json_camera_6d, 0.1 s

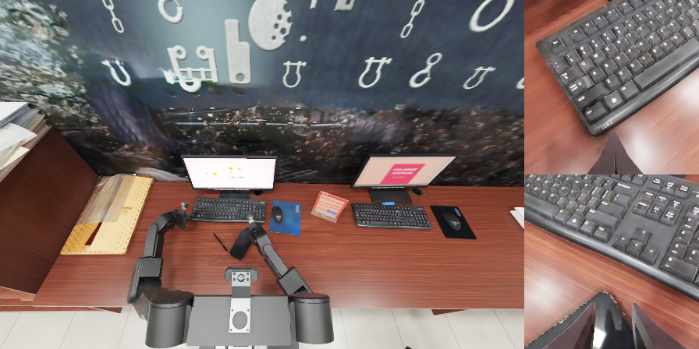R -77 298 1182, -42 -7 91, 88 -29 38, 29. L -404 240 1202, 39 6 92, 79 49 -37, 0. Camera 1173, 2 -62 -78
{"right": {"position": [-0.077, 0.298, 1.182], "rotation": [-0.236, -0.955, -0.178, 0.878, -0.288, 0.382], "gripper": 0.029}, "left": {"position": [-0.404, 0.240, 1.202], "rotation": [0.469, -0.872, -0.143, 0.792, 0.486, -0.369], "gripper": 0.000}}

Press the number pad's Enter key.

{"right": {"position": [-0.051, 0.282, 1.199], "rotation": [-0.180, -0.977, -0.113, 0.927, -0.207, 0.314], "gripper": 0.030}, "left": {"position": [-0.404, 0.240, 1.202], "rotation": [0.469, -0.872, -0.143, 0.792, 0.486, -0.369], "gripper": 0.000}}
